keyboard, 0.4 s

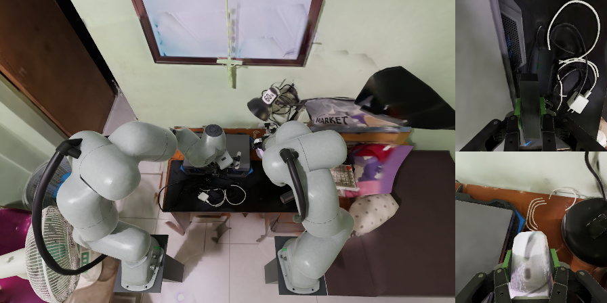R 175 1083 695, -15 80 58, 98 4 19, 57. L -58 1075 530, 0 100 -1, -10 -1 -99, 27. Camera 1170, -1 86 51, 100 1 0

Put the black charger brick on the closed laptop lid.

R> r1 s4 x40 L> x27
